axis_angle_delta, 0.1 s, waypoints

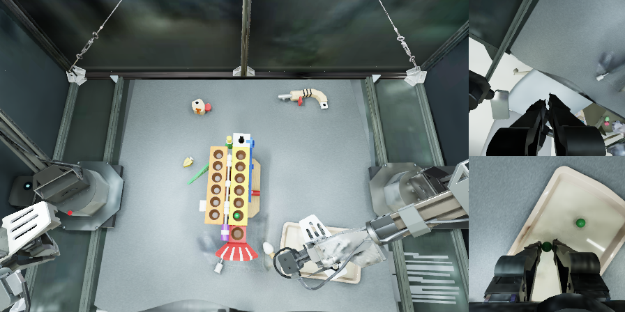R -126 -211 41, 11 -24 -96, -90 -43 0, 12. L -157 356 315, -25 -18 -95, 57 -82 0, 0. Camera -146 29 828, 32 1 -95, 1 -100 0

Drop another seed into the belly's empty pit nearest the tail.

right position: -0.1 0.3 0.5; rotation: 0.90 0.42 0.13 1.5; gripper: 0.0
left position: -0.1 0.0 0.0; rotation: 0.36 -0.42 -0.83 0.2
